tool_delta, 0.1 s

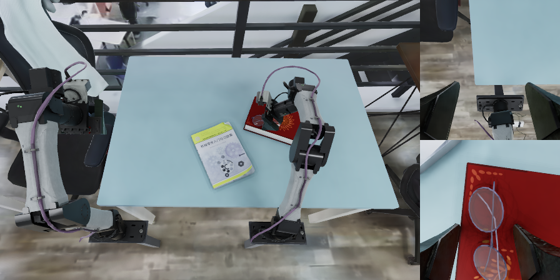R 249 887 548, -65 75 14, 23 2 97, 69. L -374 656 369, 2 89 45, 100 -1 -2, 87. Camera 957, 1 89 46, 100 -1 0

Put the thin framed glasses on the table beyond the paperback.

R498499502501500500493 L500500500
